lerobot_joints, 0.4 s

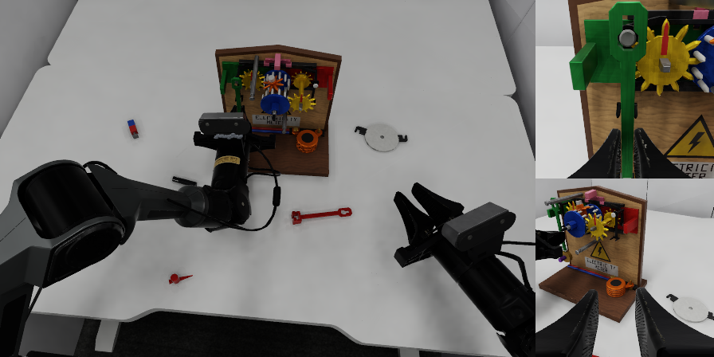R joints -14 70 -10 -55 -58 27, 285 -220 218, 84 51 -17, 52 -85 -1, 23. L joints -44 128 -68 -56 -62 29, 479 60 137, 99 5 -14, 5 -100 0, 7. Camera 16 -43 702, 50 5 -87, 10 -99 0
{"right_j1.pos": -13.8, "right_j2.pos": 70.1, "right_j3.pos": -10.0, "right_j4.pos": -55.0, "right_j5.pos": -58.3, "right_j6.pos": 27.0, "right_grip.pos": 23, "left_j1.pos": -44.1, "left_j2.pos": 128.2, "left_j3.pos": -68.5, "left_j4.pos": -56.2, "left_j5.pos": -62.5, "left_j6.pos": 28.9, "left_grip.pos": 7}

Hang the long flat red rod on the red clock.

{"right_j1.pos": -13.8, "right_j2.pos": 70.1, "right_j3.pos": -10.0, "right_j4.pos": -55.0, "right_j5.pos": -58.2, "right_j6.pos": 27.0, "right_grip.pos": 24, "left_j1.pos": -43.5, "left_j2.pos": 128.5, "left_j3.pos": -69.4, "left_j4.pos": -55.9, "left_j5.pos": -61.6, "left_j6.pos": 29.2, "left_grip.pos": 0}
